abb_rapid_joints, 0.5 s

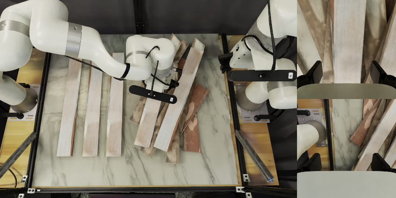R joints -2 -63 -36 1 99 -92, 2 -360 300, 0 0 -100, 0 100 0, 88. L joints 3 38 -103 -1 67 108, 23 -92 103, -1 4 -100, -26 -96 -3, 88. Camera -343 -59 954, 34 0 -94, -1 -100 -1
T_ROB_R: MoveAbsJ [-1.9,-62.8,-36.1,0.9,98.8,-91.9], vmax, fine, tool0;
T_ROB_R: g_MoveTo 88.4;
T_ROB_L: MoveAbsJ [2.7,38.0,-103.0,-1.0,66.6,107.9], vmax, fine, tool0;
T_ROB_L: g_MoveTo 87.7;

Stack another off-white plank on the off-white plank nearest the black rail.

T_ROB_R: g_MoveTo 88.3;
T_ROB_L: MoveAbsJ [2.7,39.5,-101.5,-1.1,63.7,108.0], vmax, fine, tool0;
T_ROB_L: g_MoveTo 88.8;
